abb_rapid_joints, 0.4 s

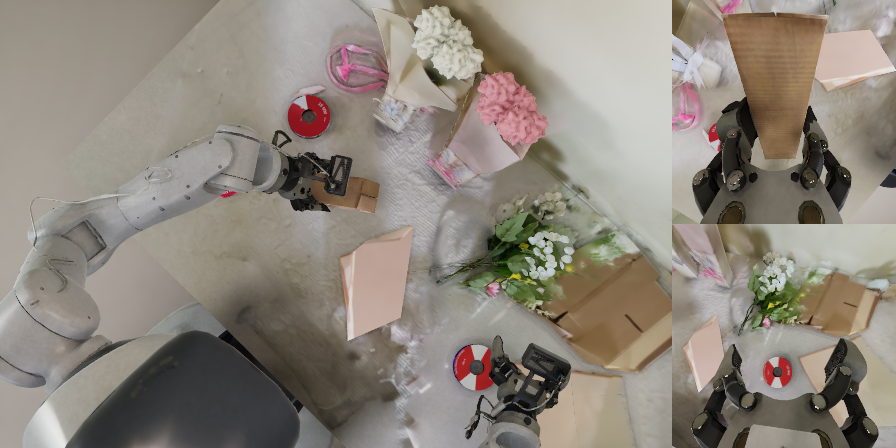R joints -88 -74 112 -118 -57 -25 65, 453 -330 203, 78 24 -58, 28 -96 -2, 121. L joints 72 -62 -72 -106 54 -36 -64, 433 138 144, 38 -50 -78, -85 -51 -8, 63. Camera 276 -26 1368, 10 9 -99, 67 -74 0
T_ROB_R: MoveAbsJ [-87.8,-74.3,112.0,-118.1,-57.4,-24.5,65.0], vmax, fine, tool0;
T_ROB_R: g_MoveTo 120.6;
T_ROB_L: MoveAbsJ [71.6,-61.9,-71.9,-105.8,54.2,-35.6,-64.2], vmax, fine, tool0;
T_ROB_L: g_MoveTo 62.6;

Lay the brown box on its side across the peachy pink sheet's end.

T_ROB_L: MoveAbsJ [54.9,-71.7,-57.1,-95.2,55.3,-24.7,-83.1], vmax, fine, tool0;
T_ROB_L: g_MoveTo 56.8;
